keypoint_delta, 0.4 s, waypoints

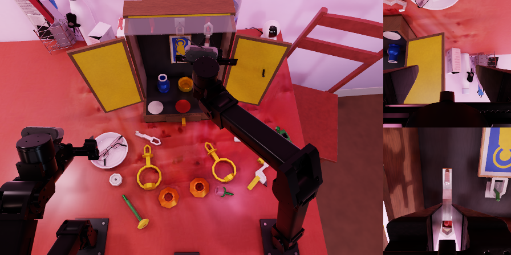R 58 532 534, 8 0 100, -100 1 8, 12. L -312 636 259, -1 64 77, -100 -1 -1, 86. Camera 861, 2 90 43, 100 -2 0

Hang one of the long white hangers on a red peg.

R499501503490500500514500498 L500500500496500500505500500
